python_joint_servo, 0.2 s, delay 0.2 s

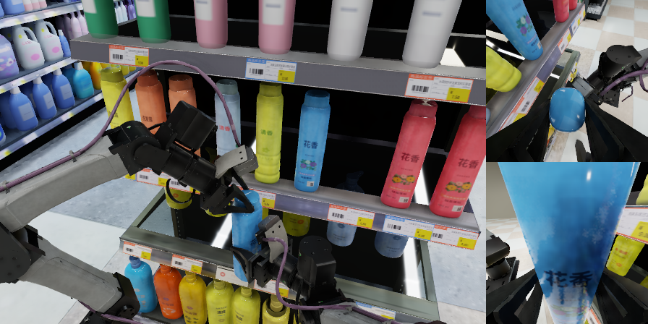R joints 34 50 6 42 -31 -3, 189 2 203, 42 91 -4, 91 -42 2, 60. L joints -40 60 73 -54 20 17, 184 0 328, 32 -72 -62, -92 -40 -1, 44. Camera -325 -160 765, 80 26 -55, 31 -95 0
right.servo_j([0.588, 0.880, 0.100, 0.733, -0.547, -0.044])
right.gripper.move(0.060)
left.servo_j([-0.701, 1.046, 1.268, -0.939, 0.344, 0.301])
left.gripper.move(0.044)

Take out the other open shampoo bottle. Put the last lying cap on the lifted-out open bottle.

right.servo_j([0.462, 1.005, 0.161, 0.829, -0.878, -0.041])
right.gripper.move(0.020)
left.servo_j([-0.604, 1.122, 1.323, -1.066, 0.567, 0.551])
left.gripper.move(0.000)
